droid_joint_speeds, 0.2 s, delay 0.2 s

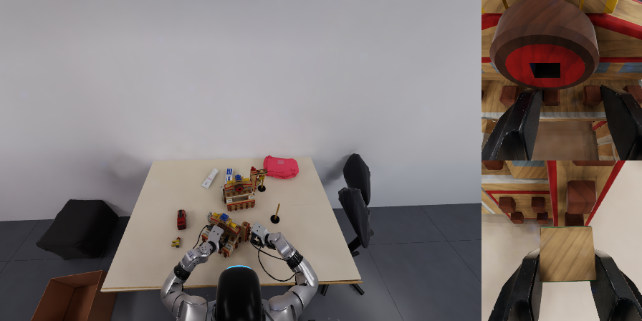R joints -52 -53 26 -15 42 63 36, 313 -66 78, 34 63 -70, 88 -48 -1, 31. L joints -35 43 -13 -30 -70 61 25, 322 76 94, 74 -44 -51, -51 -86 0, 45. Camera -61 -8 1004, 70 1 -72, 2 -100 1

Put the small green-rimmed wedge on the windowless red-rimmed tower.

[-0.02, 0.05, 0.04, 0.04, -0.04, -0.04, -0.03, 1.00, 0.00, 0.00, 0.00, 0.00, 0.00, 0.00, 0.00, 1.00]
